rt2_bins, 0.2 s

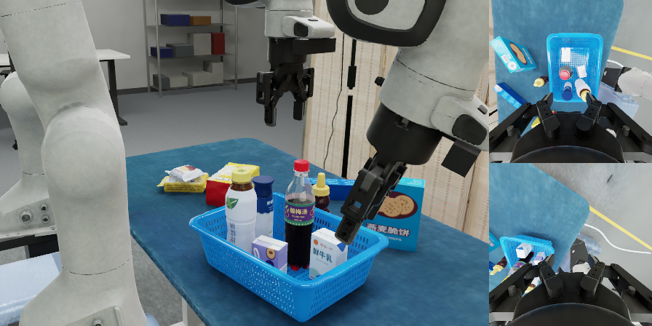R 255 -569 292, -15 30 -94, -89 -45 0, 72. L 396 -206 331, -1 -1 -100, -98 -21 1, 72. Camera -140 -962 552, 48 82 -33, 86 -50 1

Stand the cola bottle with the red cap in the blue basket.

1 128 128 128 128 128 128 39 128 128 128 128 128 128 39
